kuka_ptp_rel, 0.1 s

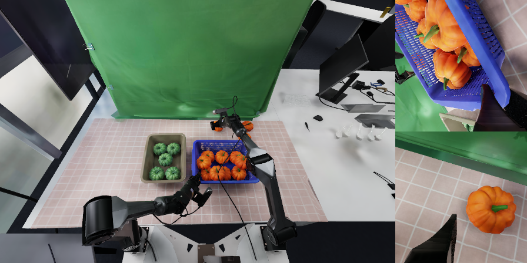R joints 17 143 -134 0 48 -1, 608 -109 82, 58 17 -80, 31 -95 2, 97. L joints -68 83 -36 73 32 1, 225 43 92, 66 -28 -70, -52 50 -69, 18. Camera -68 57 852, 62 -3 -78, -1 -100 3

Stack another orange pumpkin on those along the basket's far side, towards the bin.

R: PTP_REL {A1 -0.38, A2 2.05, A3 -2.55, A4 0.72, A5 -0.22, A6 -0.70}
R: GRIP(98.2)
L: GRIP(13.4)
